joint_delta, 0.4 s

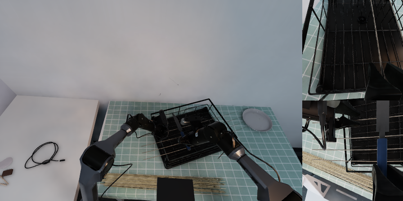R joints 34 85 -76 9 65 14, 280 -96 228, 23 29 -93, 29 -93 -22, 15. L joints -24 108 -81 -46 44 74, 378 -1 137, 19 -64 -74, -95 -30 2, 19. Camera -50 53 925, 63 4 -77, 6 -100 0

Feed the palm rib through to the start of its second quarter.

R500500500500500500485 L500500500501500498490
